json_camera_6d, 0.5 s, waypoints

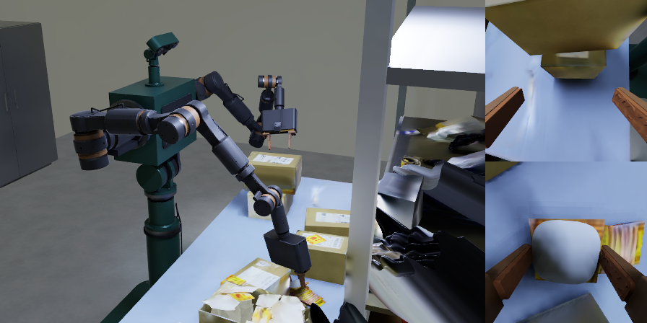R 154 348 1573, 25 93 28, 59 8 -80, 52. L 148 -63 2180, -1 96 -27, -97 6 25, 72. Camera 896, 0 -94 -34
{"right": {"position": [0.154, 0.348, 1.573], "rotation": [0.766, -0.369, 0.526, 0.591, 0.081, -0.803], "gripper": 0.052}, "left": {"position": [0.148, -0.063, 2.180], "rotation": [-0.256, -0.268, -0.929, -0.967, 0.057, 0.250], "gripper": 0.072}}

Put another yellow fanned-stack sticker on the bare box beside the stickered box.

{"right": {"position": [0.131, 0.250, 1.548], "rotation": [0.769, -0.366, 0.525, 0.589, 0.084, -0.804], "gripper": 0.044}, "left": {"position": [0.147, -0.063, 2.178], "rotation": [-0.247, -0.250, -0.936, -0.969, 0.054, 0.242], "gripper": 0.072}}
